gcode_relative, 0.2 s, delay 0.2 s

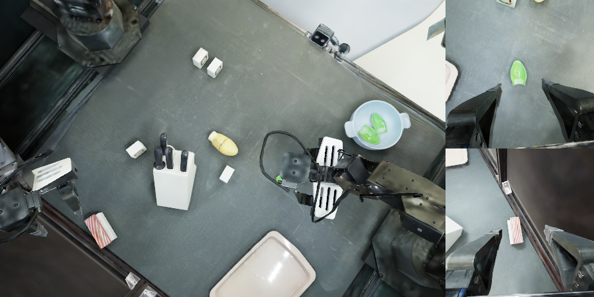R 372 -186 178, 42 62 -67, 88 -46 13, 58. L 30 144 88, 15 -32 -93, -90 -45 1, 57. Camera 159 27 763, -12 -8 -99, -58 81 0

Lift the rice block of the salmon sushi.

T1 G91 G1 X0.8 Y-7.8 Z-17.0 A1.3 B1.9 C1.0 S57.5
T2 G91 G1 X0.4 Y-0.2 Z-0.5 A0.0 B0.0 C0.0 S57.0
